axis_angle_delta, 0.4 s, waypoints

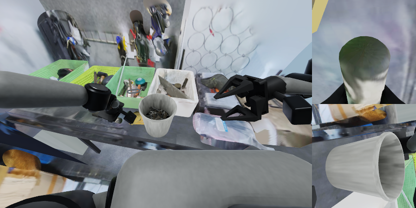R 256 -134 209, -15 87 -47, 28 49 83, 79. L 357 278 19, 14 30 -94, -95 31 -4, 24. Base. Camera 62 59 424, 70 0 -72, 0 -100 0

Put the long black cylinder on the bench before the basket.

right position: 0.0 0.0 0.0; rotation: -0.08 0.02 -1.00 0.1; gripper: 8.0
left position: 0.3 0.1 -0.1; rotation: 0.36 -0.93 -0.02 0.6; gripper: 3.9
base: 0.0 0.0 0.0
